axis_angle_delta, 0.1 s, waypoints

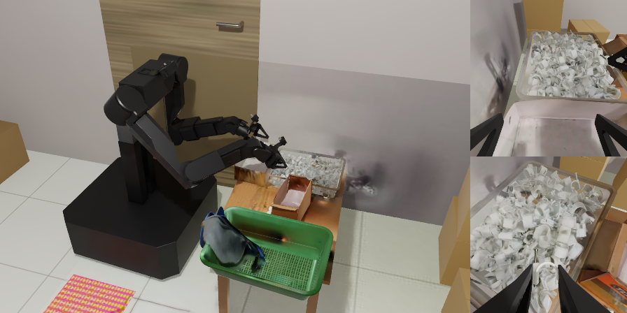R 573 99 124, 66 42 -62, 51 -86 -2, 27. L 439 233 132, 92 1 -39, 2 -100 2, 99. Camera 911 -1466 1249, -28 78 -56, 94 34 0

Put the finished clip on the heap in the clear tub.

right position: 3.4 2.9 1.1; rotation: -0.03 -0.41 0.91 5.3; gripper: 2.3
